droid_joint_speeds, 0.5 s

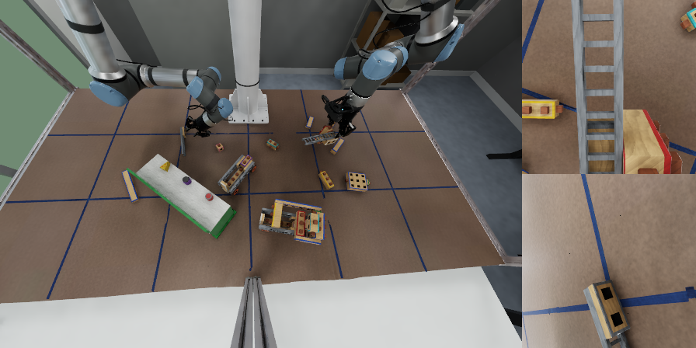R joints 15 -60 107 -142 96 -93, 245 -323 72, -11 -73 -68, 22 65 -73, 43. L joints -49 -95 -129 -81 -122 18, 386 396 230, 0 0 -100, -94 -34 0, 63. Camera 857 1 809, -41 7 -91, 6 100 5

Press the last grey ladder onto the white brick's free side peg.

[-0.02, -0.51, 0.36, 0.70, 0.00, -0.24, 0.25, 0.00, 0.00, 0.00, 0.00, 0.00, 0.00, 0.74]
